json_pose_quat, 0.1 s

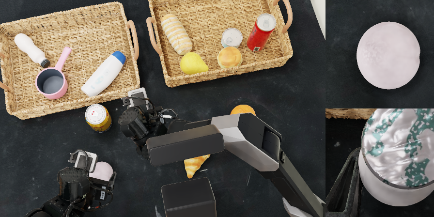R 394 49 87, 77 5 -64, 5 -100 -1, 49. L 248 195 98, 58 -30 -76, -46 -89 0, 93. Camera 72 59 1142, 28 -7 -96, -23 -97 0
{"right": {"position": [0.394, 0.049, 0.087], "rotation": [0.016, -0.906, -0.020, -0.423], "gripper": 0.049}, "left": {"position": [0.248, 0.195, 0.098], "rotation": [0.083, 0.912, -0.219, 0.336], "gripper": 0.093}}

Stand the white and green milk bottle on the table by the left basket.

{"right": {"position": [0.394, 0.049, 0.082], "rotation": [0.011, -0.906, -0.026, -0.422], "gripper": 0.006}, "left": {"position": [0.247, 0.194, 0.095], "rotation": [0.081, 0.913, -0.219, 0.333], "gripper": 0.094}}
